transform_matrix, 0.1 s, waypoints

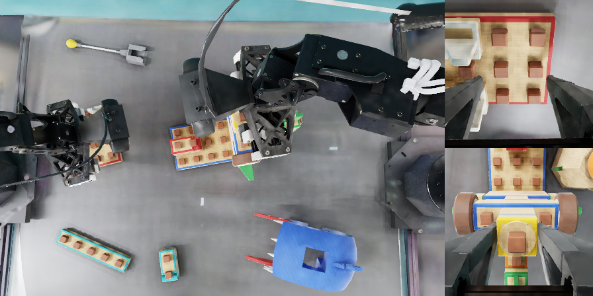R 99 -56 214, -5 26 -96, 98 19 0, 30. L 63 253 56, 0 0 -100, -96 -29 0, 54. Camera -13 -23 721, 12 0 -99, 2 -100 0
right matrix: -0.185 0.982 -0.046 0.099 0.947 0.190 0.259 -0.056 0.263 0.004 -0.965 0.214; gripper: 0.030
left matrix: 0.289 -0.957 0.004 0.063 -0.957 -0.289 -0.004 0.253 0.005 -0.003 -1.000 0.056; gripper: 0.054

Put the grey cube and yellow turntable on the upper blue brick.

right matrix: -0.185 0.982 -0.047 0.097 0.948 0.191 0.256 -0.058 0.260 0.003 -0.966 0.211; gripper: 0.000
left matrix: 0.280 -0.960 0.001 0.060 -0.960 -0.280 0.005 0.253 -0.005 -0.002 -1.000 0.054
